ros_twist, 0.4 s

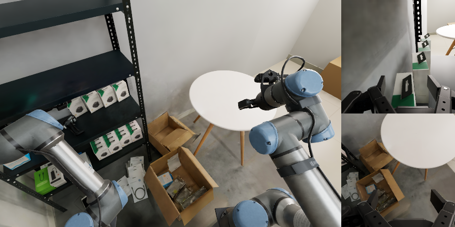R 376 -397 1207, 52 -1 -86, -2 -100 0, 88. L 777 632 956, 75 -61 -26, -66 -74 -15, 72. Camera -114 -15 1759, 66 -4 -75, -7 -100 -1

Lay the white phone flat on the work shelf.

right_twist: {linear: {x: 0.000, y: 0.000, z: 0.000}, angular: {x: 0.00, y: 0.00, z: 0.00}}
right_gripper: {position: 0.088}
left_twist: {linear: {x: -0.015, y: 0.007, z: -0.009}, angular: {x: -0.01, y: 0.03, z: 0.01}}
left_gripper: {position: 0.072}
